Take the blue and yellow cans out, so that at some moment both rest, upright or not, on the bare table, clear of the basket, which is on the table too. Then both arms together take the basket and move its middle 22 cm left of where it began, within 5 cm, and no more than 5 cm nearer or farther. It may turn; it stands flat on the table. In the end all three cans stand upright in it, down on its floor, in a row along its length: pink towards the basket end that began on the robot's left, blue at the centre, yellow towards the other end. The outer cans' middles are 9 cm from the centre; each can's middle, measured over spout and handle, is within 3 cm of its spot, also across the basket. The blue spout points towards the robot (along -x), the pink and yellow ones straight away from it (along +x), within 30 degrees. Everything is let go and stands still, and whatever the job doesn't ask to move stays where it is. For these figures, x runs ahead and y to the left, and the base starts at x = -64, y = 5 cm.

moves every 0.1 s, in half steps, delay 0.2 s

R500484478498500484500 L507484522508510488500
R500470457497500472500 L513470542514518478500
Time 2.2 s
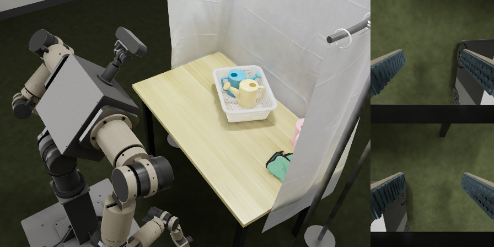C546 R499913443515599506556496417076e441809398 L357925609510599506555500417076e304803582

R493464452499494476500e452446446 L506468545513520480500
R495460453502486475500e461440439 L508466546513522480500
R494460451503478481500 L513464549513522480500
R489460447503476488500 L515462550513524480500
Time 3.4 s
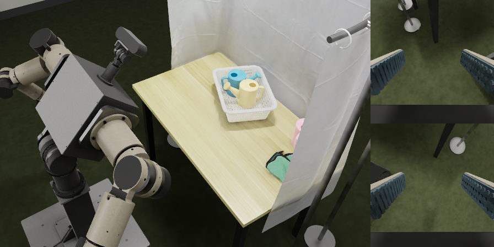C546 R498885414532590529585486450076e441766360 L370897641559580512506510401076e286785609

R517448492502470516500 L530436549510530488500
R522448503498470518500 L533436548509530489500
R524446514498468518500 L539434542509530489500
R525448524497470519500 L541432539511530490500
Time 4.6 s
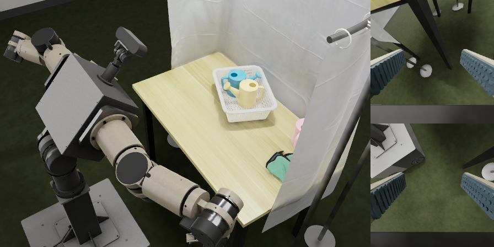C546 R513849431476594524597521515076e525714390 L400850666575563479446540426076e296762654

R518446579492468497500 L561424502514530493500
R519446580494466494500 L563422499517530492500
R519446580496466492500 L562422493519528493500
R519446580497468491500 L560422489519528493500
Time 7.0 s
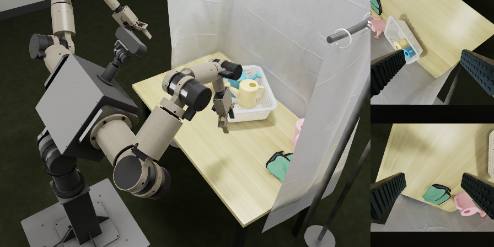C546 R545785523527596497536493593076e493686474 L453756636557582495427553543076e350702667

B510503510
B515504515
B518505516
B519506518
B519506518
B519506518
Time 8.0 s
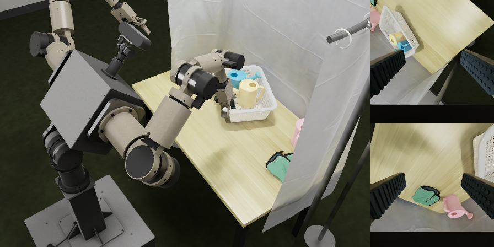C546 R549785539527596498531493595076e499686488 L450756647557582499425553539076e346702672

B519506518
B519506518
B519506518
B519506518
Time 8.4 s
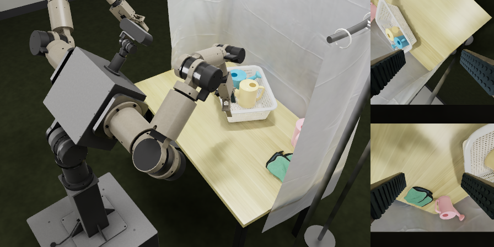C546 R550785548527596499528493596076e502686495 L448756653557582500423553537076e343702674

B519506518
B519506518
B519505518
B519505518
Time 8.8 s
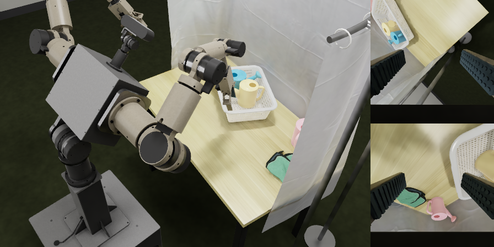C546 R551785558527596500525493597076e504686503 L445756659557582502422553534076e340702677

B519505518
B519506518
B519506518
B519506518
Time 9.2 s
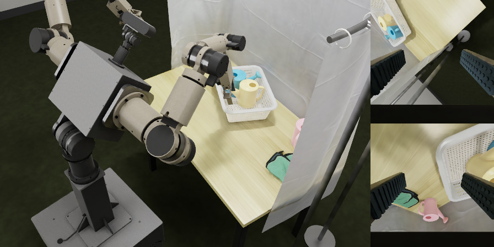C546 R552785567527596501522493597076e507686511 L443756665557582504421553531076e337702680

B519506518
B519506518
B519506518
B519505518
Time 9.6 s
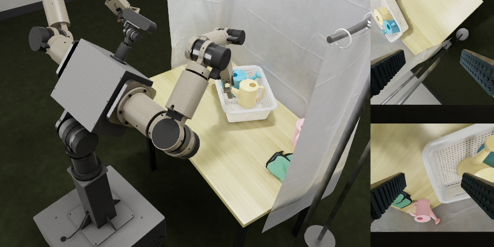C546 R552785577527596502518493598076e509686519 L440756671557582506420553529076e334702682

B519505518
B519505518
B519506518
B519506518
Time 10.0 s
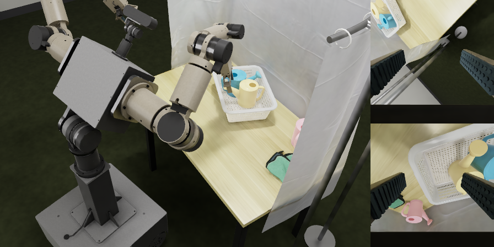C546 R552785588527596503515493599076e512686529 L437756678556582508419553526076e330702685

B519506518
B519506518
B519505518
B519505518
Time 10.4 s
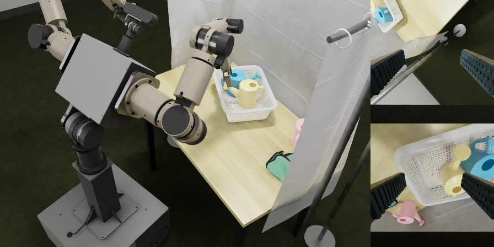C546 R552785597527596503512493599076e513686536 L434756683556582510418553523076e327702687

B519505518
B519505518
B520506518
B520506518
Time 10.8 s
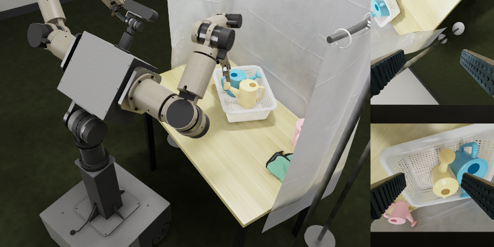C546 R551785606526596504508493599076e515686545 L430756689556582512418553521076e324702689

B520506518
B519506518
B519505518
B514504513
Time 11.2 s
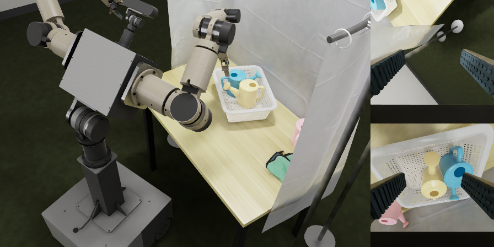C546 R550785616526596505505493600076e516686553 L427756694555582514417553518076e320702691

B510502508
B505501504
hold
hold
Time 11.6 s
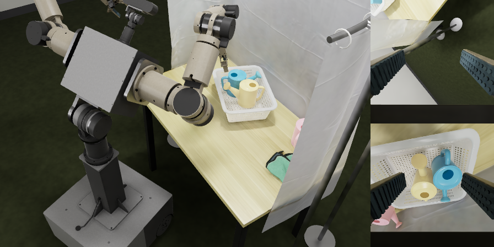C546 R549785624526596506502493600076e517686560 L424756699555582515417553515076e317702693

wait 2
R502518509497500500500e504516515
R506556528492496496500e506550548
R503584538488492494500e505574564
R496570528491494494500e501562549
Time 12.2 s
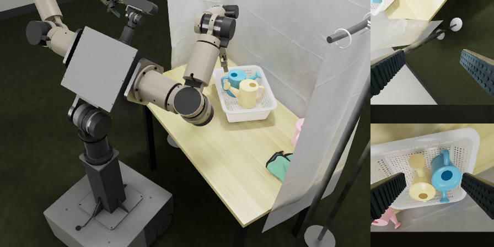C546 R550789626527596504502495600076e517689563 L424756699555582515417553516076e317702693

R494532512e500526520
R497506502
hold
hold
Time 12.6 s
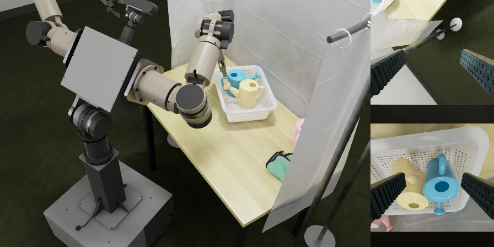C546 R550799631530595501498500600076e518699572 L423756699555582515417553515076e317702693

hold
R500508507501498502466
R499518516500498503466
R497522517498498501476
R499522518500498500494
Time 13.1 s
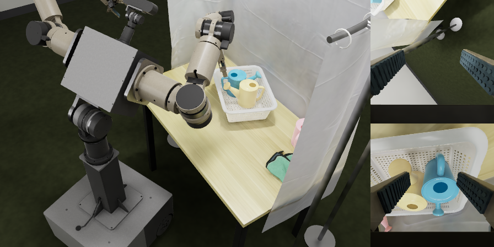C546 R550801633529596501497500600048e518701573 L423756699555582515417553515076e317702693

R500520517
R500514513500498500500
R498518504
R500526500
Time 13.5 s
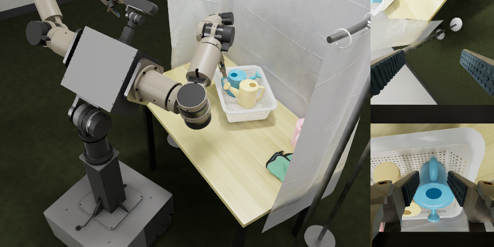C546 R550805636529596501496500600042e519706576 L423756699555582515417553515076e317702693

R500528500
R499528498
R499526498
R500526500
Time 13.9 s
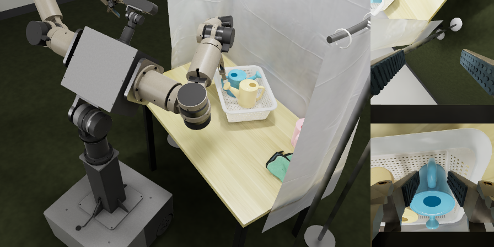C546 R549811636529596502496500600042e520708577 L423756699555582515417553515076e317702693

R500522500
R500520500
R500522500e514512505
R499516498e514508502
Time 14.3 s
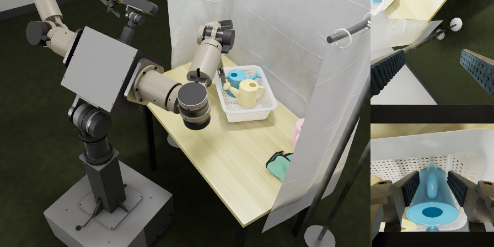C546 R549816636529596501496500600042e520711578 L423756699555582515417553515076e317702693

R497510500
R500506500500500500460
R500502500500500500460
R500500500500500500471
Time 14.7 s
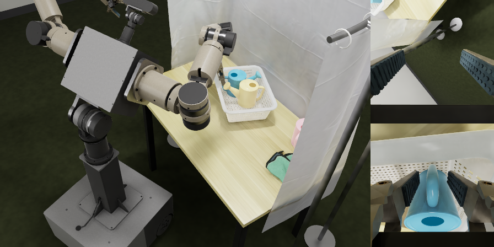C546 R549819636529596501496500600029e522712578 L423756699555582515417553515076e317702693

R500500500500500500486
R500500500500500500486
R500500500500500500486
R500488503
R501476504
R499450508
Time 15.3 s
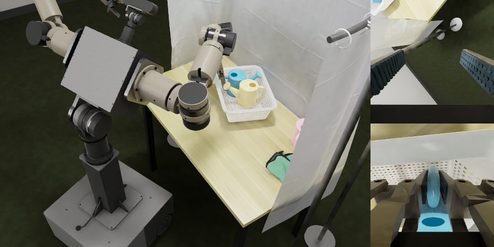C546 R549818636529596501496500600015e522712578 L423756699555582515417553515076e317702693

R498428511
R500424513
R500422510
R500422507
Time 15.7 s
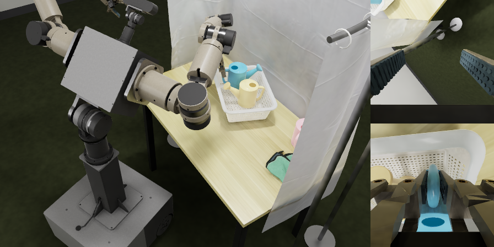C546 R549806638529596501496500600015e521708577 L423756699555582515417553515076e317702693

R501424504
R501424502
R501422502
R516428468500516500490
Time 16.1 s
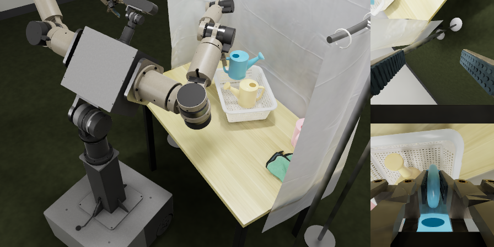C546 R549789639529596501496500600015e520703574 L423756699555582515417553515076e317702693

R532434432500532500490
R519460459502518499490
R505490494
hold
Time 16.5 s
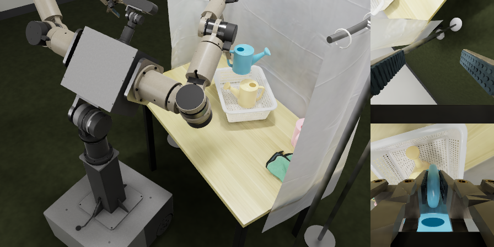C546 R553774630529596497509500600015e521697570 L423756699555582515417553515076e317702693

hold
hold
R507504492498506501490e504502499
R522514469498520501490e511496494
R542526439498538504490e517486483
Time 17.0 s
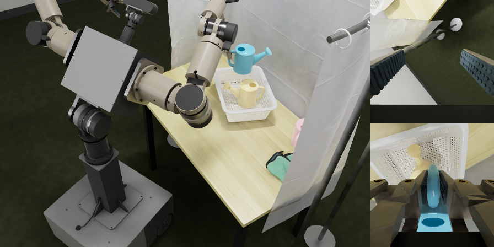C546 R554774629529596496512500599015e521695568 L424756699555582515417553515076e317702693

R561532410499556506490e525484477
R573534384499574506490e532480469
R573534364500588507490e537480463
R569534355502598506490e539478459
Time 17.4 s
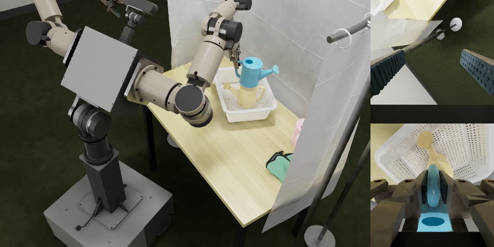C546 R566781610520597485553503585015e526692563 L423756699555582515417553515076e317702693

R558530353505604506490e538480454
R547524361506604505490e537480453
R536520377506598505490e534484455
R525516399506584505490e529488461
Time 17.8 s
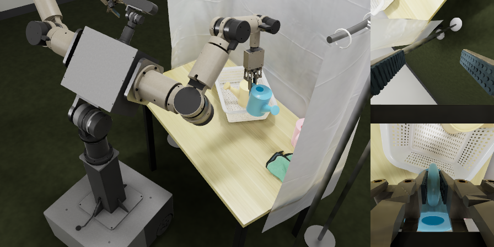C546 R579788579500598480598505521015e534688555 L423756699555582515416553515076e317702693

R517510428505564504490e520492470
R508506460503538500490e511494482
R502502486500512500490e502498493
hold
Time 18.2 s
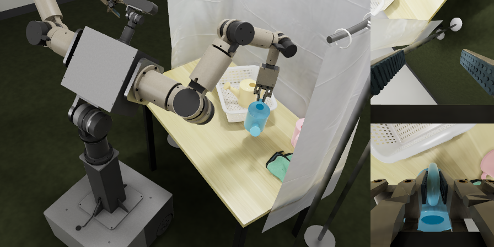C546 R583791563489598486596507474015e539686548 L424756699555582515417553515076e317702693

hold
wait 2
R507514490498512501490e512510503
R520550460494542505490e541536512
R534584428486572508490e567564520
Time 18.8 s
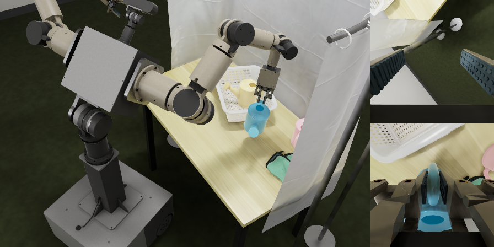C546 R583792561488598487595507469015e541687547 L424756699555582515417553516076e317702693

R540596406479582505490e576582518
R537584403478574501490e566576511
R523552431484546499490e541552505
R509518471493516500490e514520502
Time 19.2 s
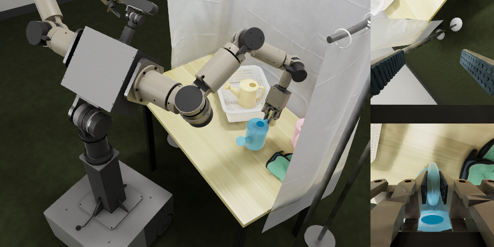C546 R591809545477596485565504424015e553699550 L424756699555582515417553516076e317702693

R502502496
R500502500
hold
hold
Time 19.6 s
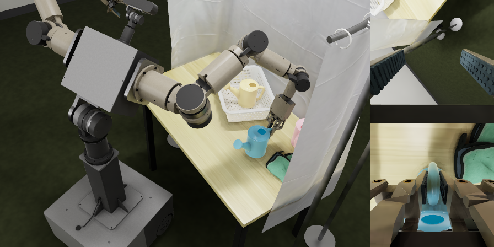C546 R593813539475595484554500416015e557705551 L424756699555582515417553516076e317702693

hold
R500512503
R499524506
R500520503500498500490
R500516500
R500516500
R498510501
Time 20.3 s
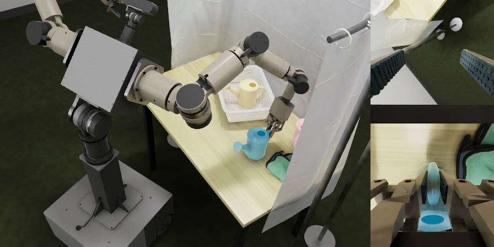C546 R593817540475596484555500416015e558707552 L424756699555582515417553516076e317702693

R498506501
R500504500500500500527
R500502500500500500527
R500500500500500500522
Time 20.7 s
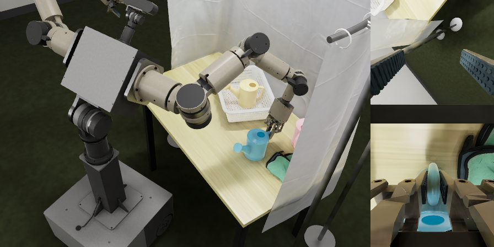C546 R593819540475596484555500416019e559708552 L424756699555582515417553516076e317702693

R500500500500500500505
hold
hold
hold
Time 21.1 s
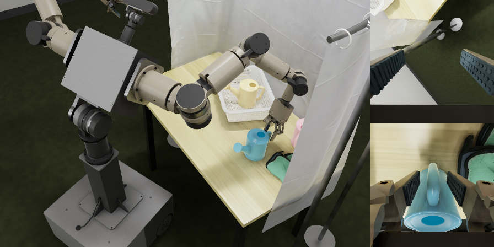C546 R593819540475596484555500416041e558707552 L424756699555582515417553516076e317702693

R500488500
R500476500
R500448500499500498535
R500424500499500498535
R503418500502500499523
R503418500502500499506
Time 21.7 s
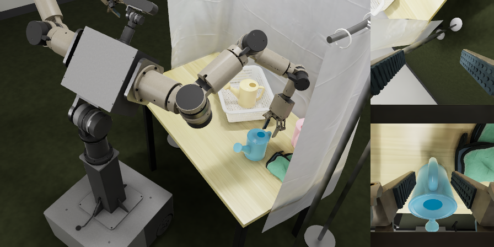C546 R592808540475595483555500416070e556702551 L424756699555582515417553516076e317702693

R501454502
R503492500
hold
hold
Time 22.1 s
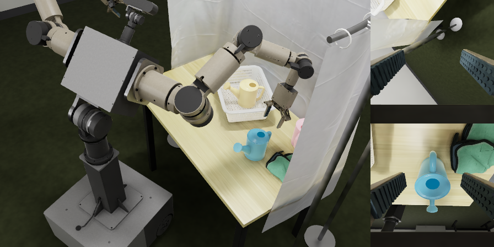C546 R592798540476596484555500417075e552697549 L424756699555582515417553516076e317702693

R502500503499502498500e500502503
R510500513498504494500e496504508
R520500527496508488500e492506516
R527500540494510485500e488508521
R531500555494512482500e485510526
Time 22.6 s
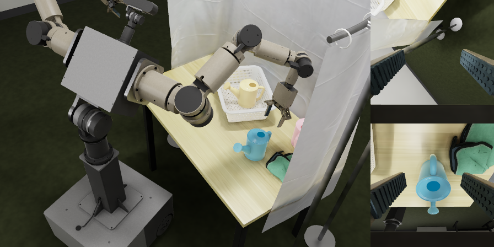C546 R595798543480597483551496414075e551698551 L424756699555582515417553516076e317702693

R533500568496516478500e479512533
R533502578498518474500e472514536
R528502589500518473500e469514538
R519502600503518473500e469516538
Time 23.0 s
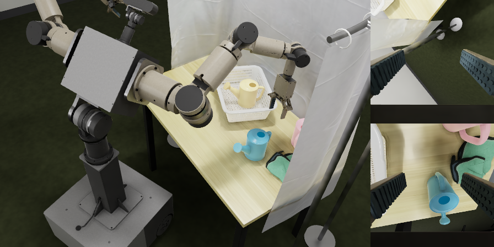C546 R602798555493598482540486410075e548700556 L424756699555582515417553516076e317702693

R513502608507518475500e467518537
R503504612509518476500e466520535
R496506612512518479500e465520533
R485506611514516482500e468522531
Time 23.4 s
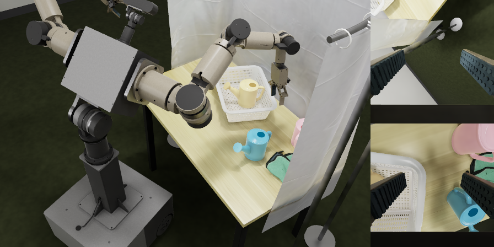C546 R606798581513598486520483403075e540705565 L424756699555582515417553516076e317702693

R479506603514516485500e467518527
R473506597514512489500e472518523
R472508583513510490500e473514520
R473506567512510493500e476512515
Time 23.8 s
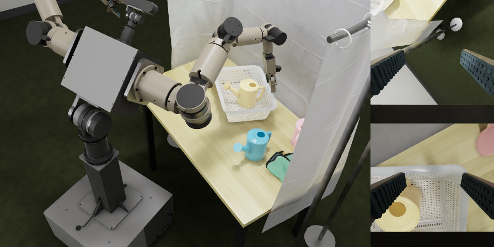C546 R602799602522597494507492401075e534708570 L424756699555582515417553515076e317702693

R479504548509506496500e483508510
R487504527e492506506
R494502509e498504501
hold
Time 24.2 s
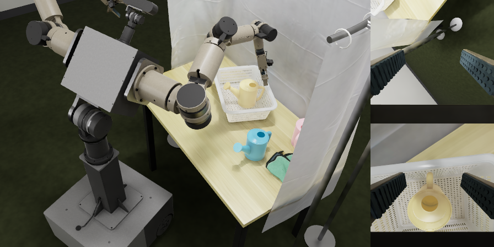C546 R597801616527596500501500400075e529711573 L424756699555582515417553515076e317702693

hold
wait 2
R503512500500500500466
R507524502500500500466
R508526501501500502476
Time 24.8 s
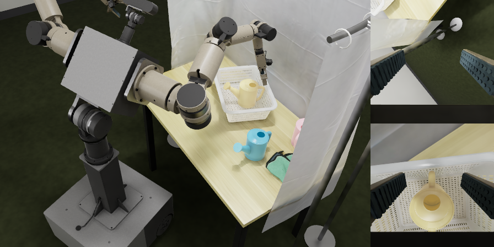C546 R597802616527596500501500400066e530711574 L424756699555582515417553515076e317702693

R504516499501502502494
R502518499
R500526500
R499528498
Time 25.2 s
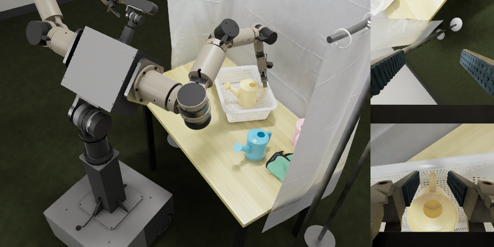C546 R598806617526596500501500400042e531714574 L424756699555582515417553515076e317702693

R500528500
R500524500
R499522498
R497524500
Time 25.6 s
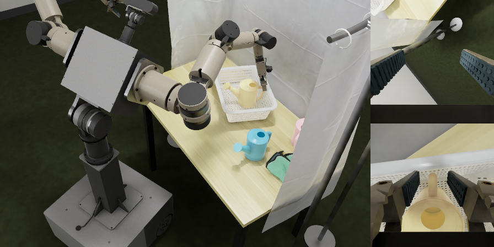C546 R599811617526596501501500400042e531716575 L424756699555582515417553515076e317702693

R494524499
R500500500500500500500 L500506500 B500500500
R500500500 L500508500 B500500500
R500504500 L501506502
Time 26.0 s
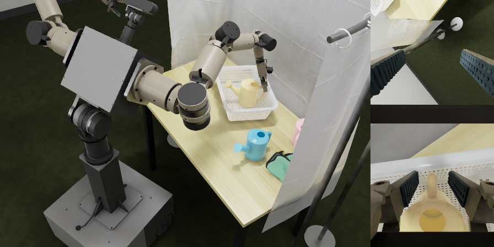C546 R600812616527596501500501400044e532717575 L424755699555582515417553516076e317701693

R500502500 L500504500
L500504500
R500474500
R499442498
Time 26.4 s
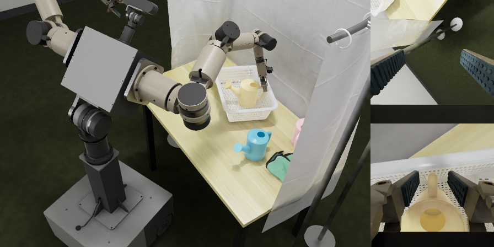C546 R599812616527596501500501400043e531716575 L424755699555582515417553516076e317702693

R501442502500500500533
R501452502500500500533
R503476500502500499522
R503496500502500499506
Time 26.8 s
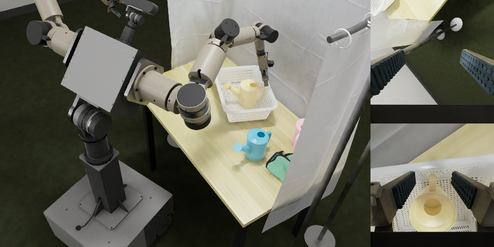C546 R599801616527596501500501400061e531712573 L424756699555582515417553516076e318702693

hold
hold
hold
R498514501498500501466
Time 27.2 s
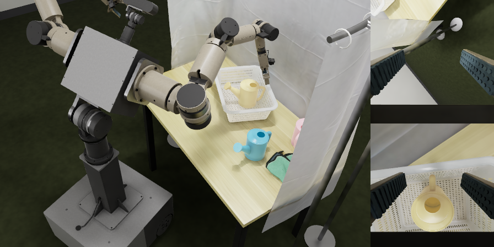C546 R600799616527596501500502400075e531711573 L424756699555582515417553516076e318702693

R496526501498500501466
R497528500498500501476
R497528500497500502494
R497520500
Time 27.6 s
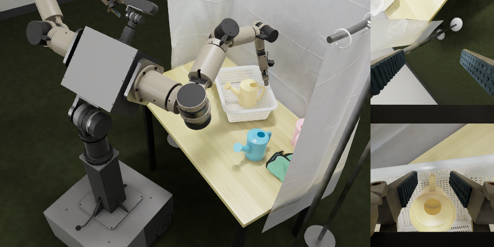C546 R599803616527596501500501400042e531713573 L424756699555582515417553516076e318702693

R500520500
R500526500
R500528500
R498528501
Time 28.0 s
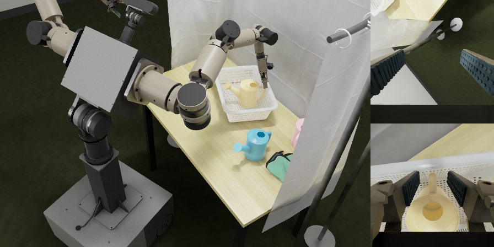C546 R599808616526596500500500400042e532715574 L424756699555582515417553516076e318702693

R499526498
R499524498
R498524501
R498518501
